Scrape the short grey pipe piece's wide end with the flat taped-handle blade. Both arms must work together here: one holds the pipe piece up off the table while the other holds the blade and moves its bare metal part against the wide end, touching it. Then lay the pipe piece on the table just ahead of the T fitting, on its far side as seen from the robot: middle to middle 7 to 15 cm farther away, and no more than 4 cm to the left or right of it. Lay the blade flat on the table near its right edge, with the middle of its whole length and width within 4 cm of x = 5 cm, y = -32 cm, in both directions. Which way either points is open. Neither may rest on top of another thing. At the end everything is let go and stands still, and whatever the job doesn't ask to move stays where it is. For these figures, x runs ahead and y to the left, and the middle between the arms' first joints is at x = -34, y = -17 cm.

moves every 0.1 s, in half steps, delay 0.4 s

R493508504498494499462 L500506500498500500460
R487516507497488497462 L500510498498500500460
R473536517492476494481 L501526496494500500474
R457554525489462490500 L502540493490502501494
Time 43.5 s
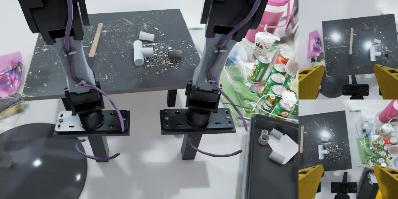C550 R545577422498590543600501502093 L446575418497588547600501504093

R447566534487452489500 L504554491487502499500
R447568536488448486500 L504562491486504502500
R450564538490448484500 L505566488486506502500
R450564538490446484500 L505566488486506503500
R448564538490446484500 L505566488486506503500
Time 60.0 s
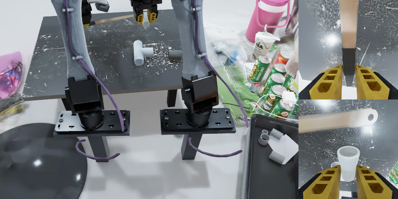C550 R497631448501600500596499526024 L440633447499600502534503406020

L499474482493504498490
L500478485
L503484487
L503490489
L503492495
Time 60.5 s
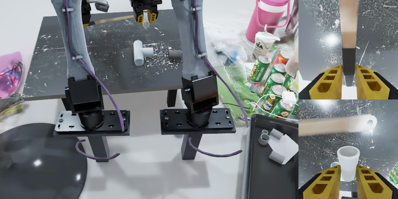C550 R497631448501600500596499526024 L440632446499600501532501405020

L502494500
L501494504
L501494504
L501494504
L501494504
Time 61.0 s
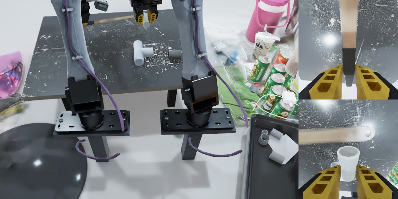C550 R497631448501600500596499526024 L440631444500600497531498405020

L501494504
L501494504
L501494504
L501494504
L501496504
L501498504
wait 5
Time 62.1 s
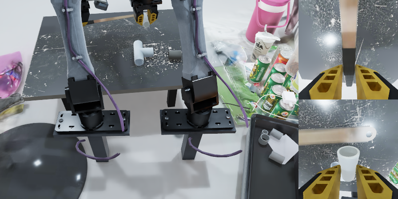C550 R497631448501600500596499526024 L440630444499600498531499405020

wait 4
L503500503
L501498504502504500490
L500498502500506500490
L500498502500508500490
L500498500500512500490
L500498498500512500490
L501500498500512500490
L508500498500510500490
L515500500500508500490
L530500503
L538500505
L551500506498502500490
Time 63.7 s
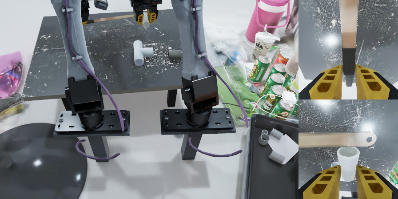C550 R497631448501600500596499526024 L440630445499600499528499404020

L555500505
L552500501
L547500498496496499490
L519500493
L493502489496498499490
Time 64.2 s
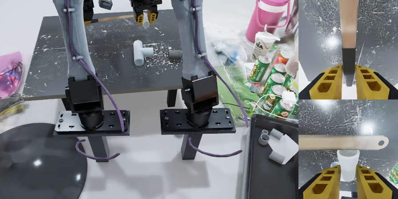C550 R497632448501600499596499526024 L445630446499600500525500403020

L472502487
L461502483496502499490
L452502481
L452502481496506499490
L465502482496508499490
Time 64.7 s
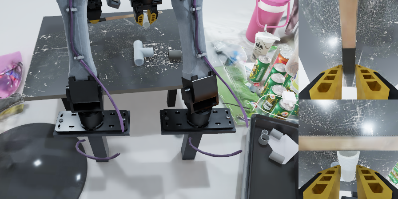C550 R497632448501600499596499526024 L450629448499600501526501403020

L478504485496508499490
L506502490496506499490
L528502495496506499490
L543502497496504499490
L551504497
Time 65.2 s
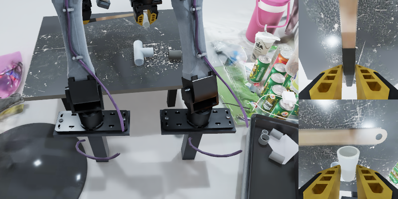C550 R497632448501600499596499526023 L441629446499600501527501404020

L557502498496498499490
L555502496496494499490
L533502494496496499490
L512502491
L484502487
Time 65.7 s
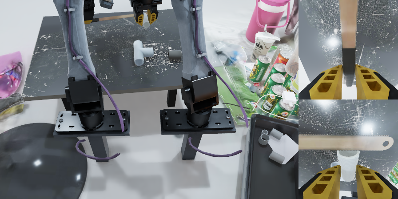C550 R497632448501600499596499526023 L444629447499600501525501403020

L471502485496500501490
L474502486
L469502485
L471502485494506500490
L473502484496506501490
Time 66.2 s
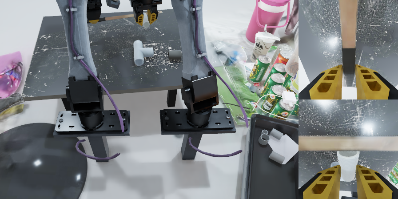C550 R497632448501600499596499526024 L450629448500600501526501403020

L478502485496506499490
L480504485494506500490
L482504484494506500490
L482504484496504499490
L482502484496504499490
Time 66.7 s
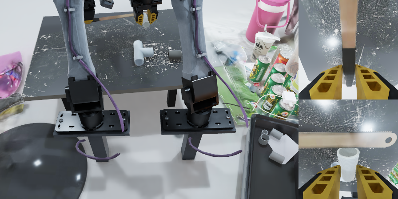C550 R497632448501600500596499526024 L444629447499600501527501404020

L486504485494504500490
L493504487494504500490
L497502488496504499490
L499504488496504499490
L499502488496504499490
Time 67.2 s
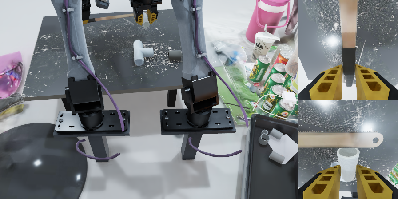C550 R497632448501600500596499526024 L441629446499600501526501403020

L499504488494504500490
L499504488
L499502488
L499504488
L499502490
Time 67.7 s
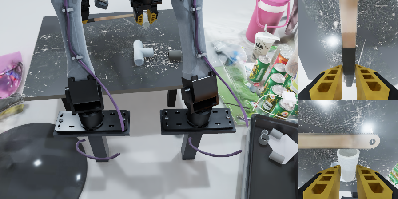C550 R497632448501600500596499526024 L440629446499600501525501403020

L501502489
L502502491
L502502491
L502502491
L502502493
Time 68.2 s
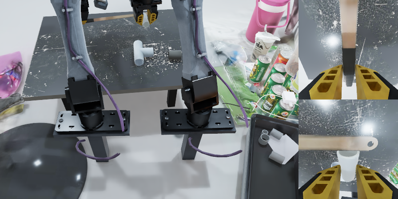C550 R497632448501600499596500526024 L440629446499600501525501403020

L501502496
L501502496
L501504496
L501504498
L501504498
L501504498
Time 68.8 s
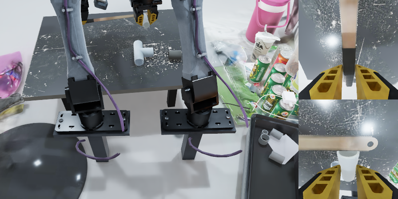C550 R497632448501600499596500526024 L440629445500600500525500403020

L501504498
L501504498
L501504498
L500504498
L499504496498494500490
L501504496498490500490
L503504495500476500490
L503504495500462502490
L502504500502450501490
L500504502505440503490
R498512490 L501504504507436502490
R493524489 L501504506507434504490
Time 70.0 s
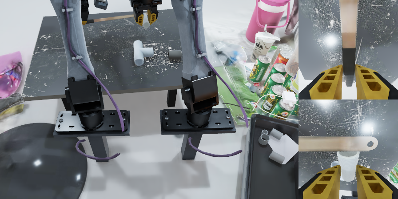C550 R497632448501600499596500526024 L440629444500600497528497404020

R493542487 L502500508509438504490
R494556483 L501498512512444505490
R493562479493500496490 L501496512512452505490
R491556482495500497490 L502494514514460505490
R494542485 L501490518514470505490
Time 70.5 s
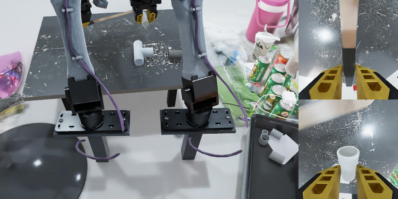C550 R496632450499600502596500526024 L441630441501600494554494416020

R498536484 L502490518514466505490
R498534486495502497490 L502488518516464506490
R501538481493502496490 L502488518516460506490
R503536479493502496490 L502488518516464504490
R502536477491500496490 L501488518516462506490
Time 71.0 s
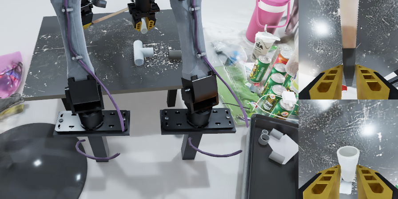C550 R495639449499600502596500527024 L441631440501600492570493429020

R503536479493500496490 L502488518516456506490
R501534479493500496490 L502488518516458506490
R503532479493500496490 L503488520516462506490
R503526479491500496490 L501488520518466506490
R502522477491500496490 L501488520518472506490
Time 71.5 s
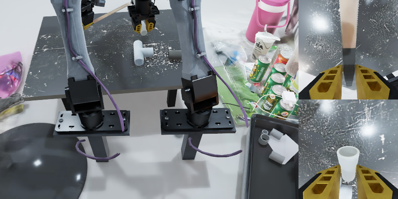C550 R495642450499600503596500527024 L441631439501600492580494441020

R502522477491500496490 L500488523518480506490
R502520477493500496490 L498486525518484506490
R503518479493500496490 L499488527518488506490
R502512485 L499488527518488506490
R500504494 L499490527517490504490
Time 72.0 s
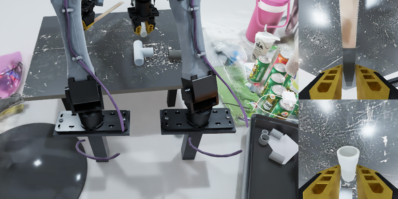C550 R495643450499600503596500527024 L442631438502600491588494454020

R503500497 L494494526516494504490
R503500497 L494500524513496503490
R503500497 L494502518509498502490
L497502511
L498500507
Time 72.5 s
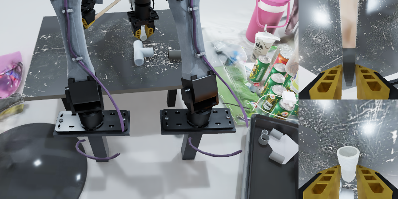C550 R495646448500600500596500527024 L443629439501600494591497458020

hold
hold
hold
hold
R502498500500500500523
